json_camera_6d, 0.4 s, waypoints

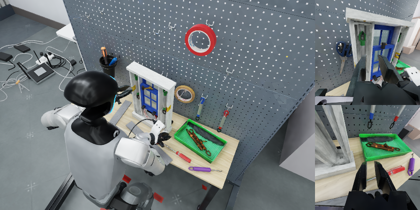R 56 158 1086, 77 -3 64, 56 51 -65, 17. L -136 -78 1009, 87 -42 25, 48 66 -58, 26. Camera 1014, 0 -64 -77
{"right": {"position": [0.056, 0.158, 1.086], "rotation": [0.305, -0.860, -0.410, 0.559, 0.510, -0.653], "gripper": 0.017}, "left": {"position": [-0.136, -0.078, 1.009], "rotation": [-0.081, -0.625, -0.776, 0.481, 0.657, -0.580], "gripper": 0.026}}

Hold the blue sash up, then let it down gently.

{"right": {"position": [0.005, 0.116, 1.101], "rotation": [0.131, -0.923, -0.362, 0.699, 0.345, -0.626], "gripper": 0.016}, "left": {"position": [-0.102, -0.067, 0.987], "rotation": [-0.175, -0.565, -0.806, 0.398, 0.708, -0.583], "gripper": 0.028}}
